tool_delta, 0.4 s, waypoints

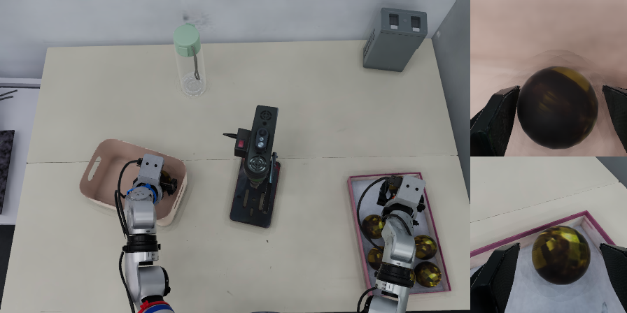R 420 1014 344, 36 53 77, 92 -7 -38, 68. L -182 1042 375, 15 76 63, 98 -1 -22, 67. Camera 1079, 1 92 39, 100 -1 0

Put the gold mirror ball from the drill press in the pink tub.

R481504531499496499501 L521499470501513499501
